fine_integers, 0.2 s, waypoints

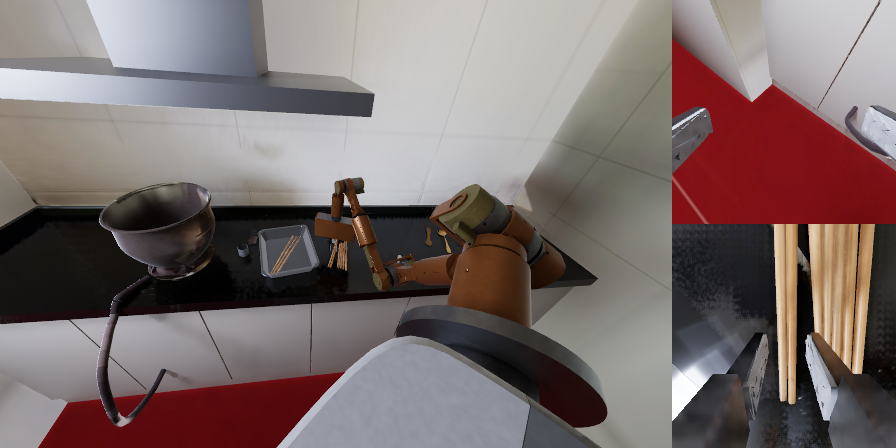R 559 -579 40, 0 -1 -100, -86 -51 0, 21. L 667 448 -89, 76 -2 -65, 1 -100 3, 84. Base. Head -47 38. Camera 101 -41 681, 52 -61 -59, -72 -69 7
55935,-57898,3974,27263,-15505,60,2102,66737,44786,-8866,28298,325,13013,8382,0,0,0,-8162,6595

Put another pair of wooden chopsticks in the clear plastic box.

55539,-58121,3509,27213,-15509,-39,2052,66724,44808,-8860,28294,330,13016,8382,0,0,0,-8151,6599
